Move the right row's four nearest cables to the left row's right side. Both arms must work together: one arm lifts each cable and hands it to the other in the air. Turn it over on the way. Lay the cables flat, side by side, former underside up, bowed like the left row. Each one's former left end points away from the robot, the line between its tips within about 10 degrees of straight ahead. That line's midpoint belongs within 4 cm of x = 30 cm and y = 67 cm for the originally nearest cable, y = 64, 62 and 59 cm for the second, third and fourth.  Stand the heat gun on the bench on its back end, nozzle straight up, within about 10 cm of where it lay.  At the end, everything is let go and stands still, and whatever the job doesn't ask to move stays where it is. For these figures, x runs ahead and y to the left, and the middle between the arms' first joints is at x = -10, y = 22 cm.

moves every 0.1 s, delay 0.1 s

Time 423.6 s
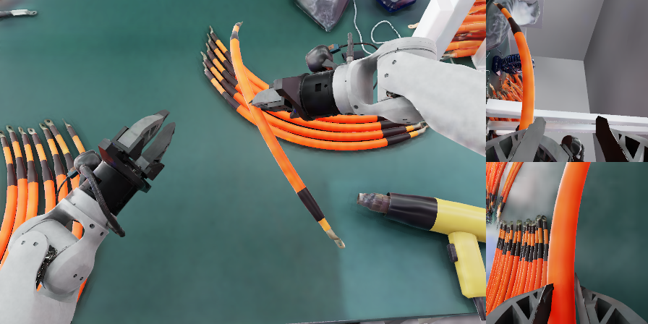C560 R500648364419552527558578524017e599589286 L471637350558487581483401496041e422647218

R469484483496512521490
R462484479496507522490
R457483476497503523490
R462487479498501515490
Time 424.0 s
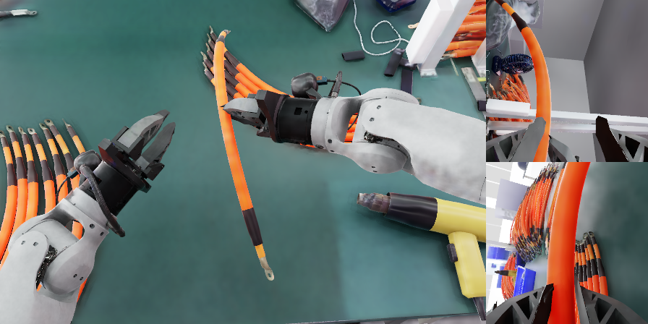C560 R487642357411528537534593511017e602596283 L471637350558487581483401496041e422647218

R468491481499499507490
R483491492500500503490
R494494498
R500495503
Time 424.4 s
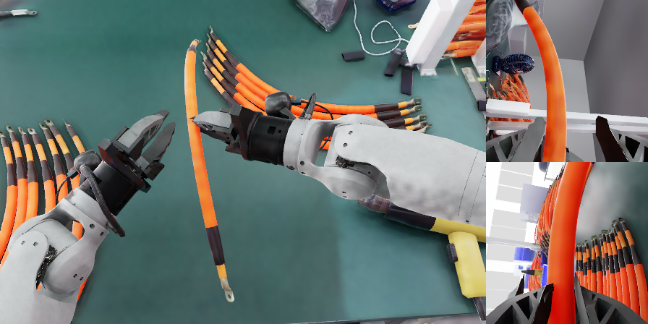C560 R477640350409520536525596509017e600600284 L471637350558487581483401496041e422647218

R500495502
R500495502
R500497502
R500498502
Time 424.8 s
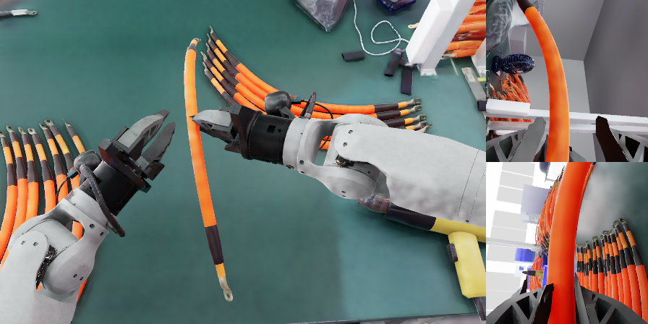C560 R477639350409520536525596509017e600600284 L471637350558487581483401496041e423647218

hold
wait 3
L506500507
L512500515
L518498521
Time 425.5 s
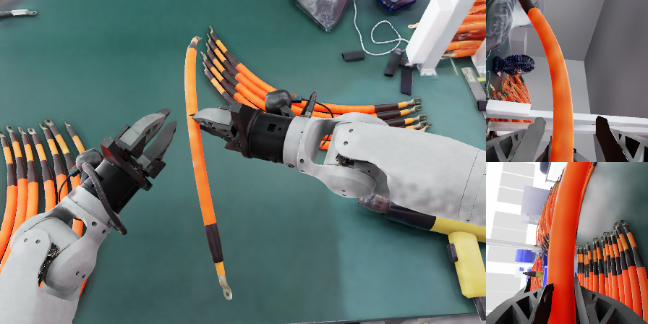C560 R477638350409520537525597509017e600600284 L472637352558488581484401497041e423648220

L520496525502500499500
L515496519
L510496512
L505498506500500500460
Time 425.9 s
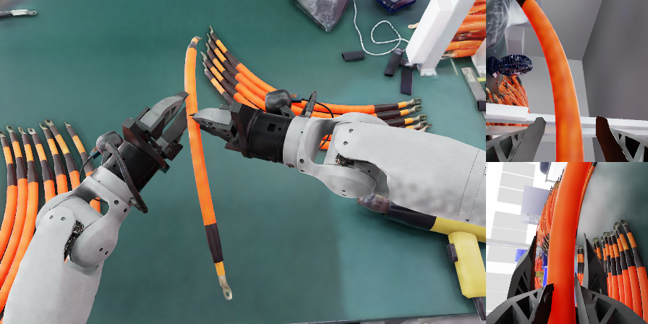C560 R477638350409520537525597509017e600600284 L478637361557486581483402495041e428650228

L503499502500500500460
L501500500500500500473
L501499500500500500483
L501499500500500500483
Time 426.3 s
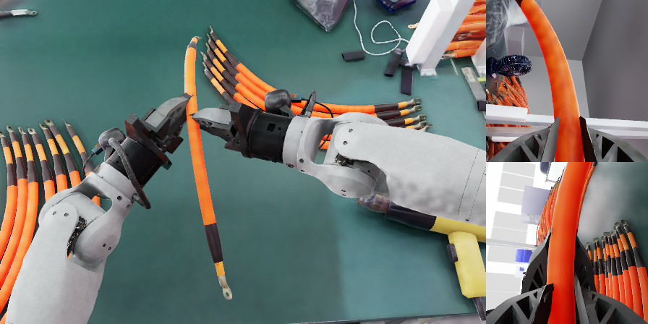C560 R477638350409520537525597509017e600600284 L478637361558486581483402495017e428650229

L501499500500500500483
R500500500500500500515
R500500500500500500515
R500500500500500500511
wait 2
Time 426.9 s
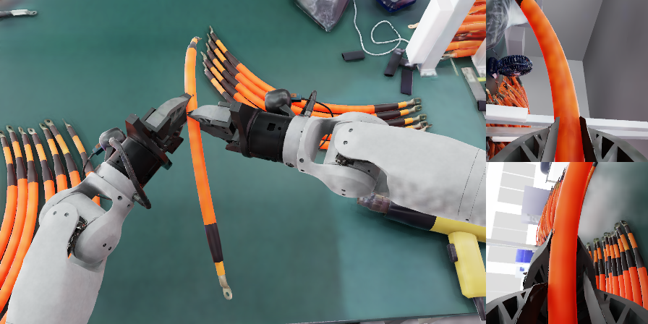C560 R477638351409519537524597509030e601599284 L479637361558487581483402496017e428650229

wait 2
R512500496 L491502490
R524499493 L483505479500500502490
R538504497504496495500 L476511474498501512490
R544508500509492489500 L474514473497502521490
R540509508512492486500 L475512476498502525490
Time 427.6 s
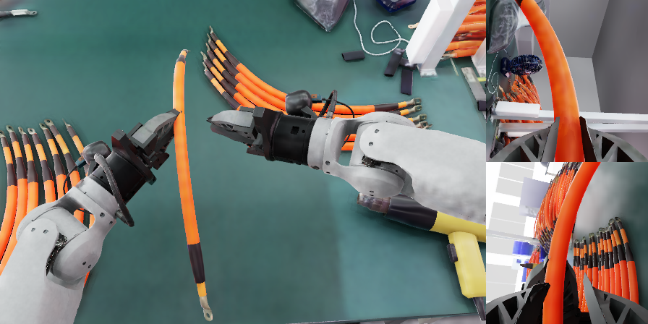C560 R487639348408522533528595515030e606597280 L472639353560494580494400497017e422647222

R531509509512491485500 L478513479497503526490
R527510510512490484500 L480512481497503526490
R528512513513490484500 L479512482498503526490
R526513514513490484500 L480514482499503525490
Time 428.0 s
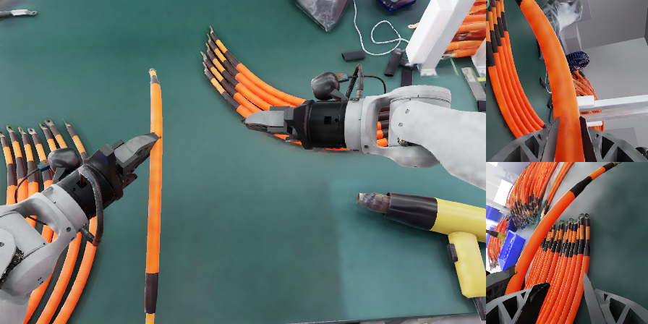C560 R500643352410537525544581538030e608592279 L464644344560521577531405502017e409636215

R525515513513490484500 L479515483499503525490
R525516514513490484500 L480517483498503525490
R525517514512490484500 L479517484499503526490
R524518515512490484500 L480518485499503526490
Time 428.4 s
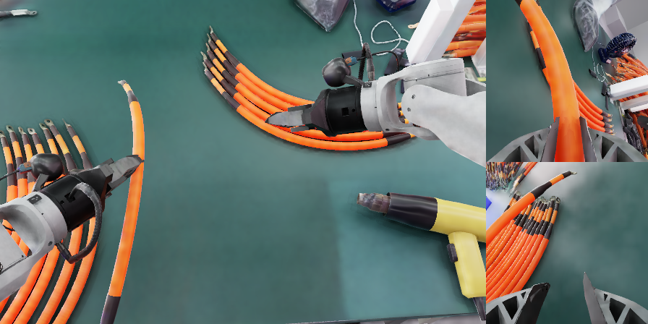C560 R510649358417552520552560561030e606589281 L456650337551543574563422502017e401626212

R524519516512490484500 L481519485499503525490
R523520516512489484500 L482519486500503525490
R522520516513489484500 L483521487500503525490
R522522516513490484500 L484521488500503525490
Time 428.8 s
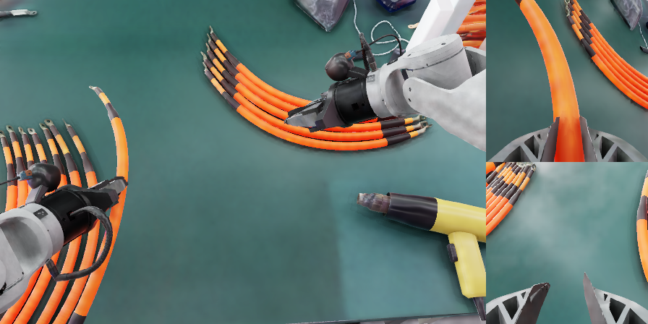C560 R520658365429568519550530581030e600586285 L447659331531562572589455500017e396617210

R521522514512490484500 L485522488500504525490
R519523513512489484500 L486524489500504524490
R518523514512489484500 L486526490501503524490
R517524513512490484500 L486538490501502518490
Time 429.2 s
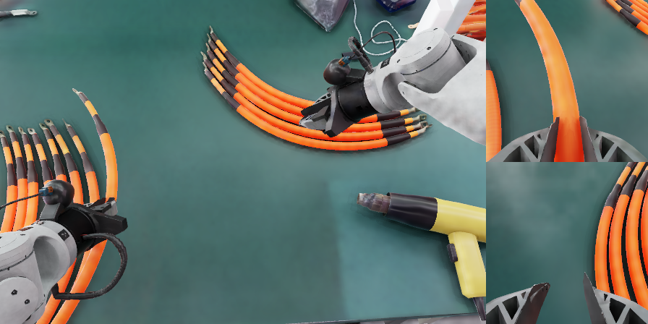C560 R527666371441577522541505591030e596585288 L442668327513570571599485496017e394613211

R516524512513490484500 L486551489500502512490
R516534512511490486500 L488550491499500506490
R517543513509492488500 L494540495
R515543508504496493500 L498520499
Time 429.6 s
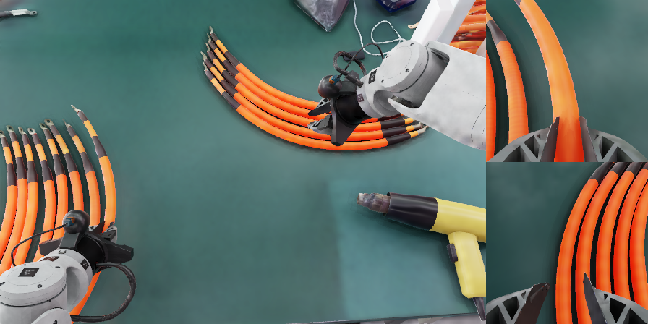C560 R533678377453583530526480595030e591587291 L437686323504570571600501494017e396617211

R509536503 L498506500
R505520501 L498500502
R503508499 L498500501
R502501500 L498500501
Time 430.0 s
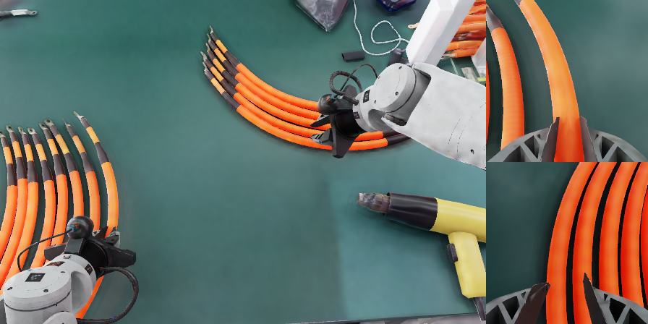C560 R536689379456584531523478595030e586593293 L438689323504571571600500494017e397619211

L498500501
L498500501
hold
hold
